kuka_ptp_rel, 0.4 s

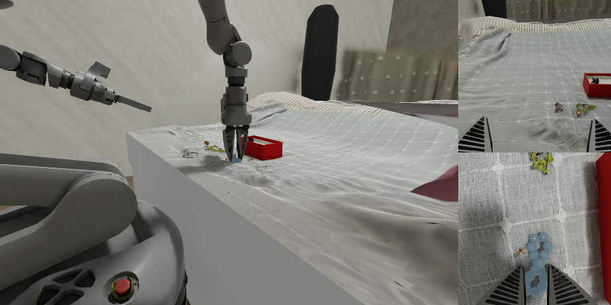R joints 46 4 -136 -52 71 -44 46, 562 -33 16, 0 0 -100, 99 -17 0, 29. L joints 127 -3 -9 -162 -4 17 -5, 337 273 180, 92 2 -38, 1 -100 -4, 119. Camera 119 -655 221, 54 81 -24, 83 -56 0

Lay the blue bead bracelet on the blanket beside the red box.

R: PTP_REL {A1 3.22, A2 -1.04, A3 0.55, A4 -3.08, A5 0.73, A6 -1.13, A7 0.27}
R: GRIP(23.5)
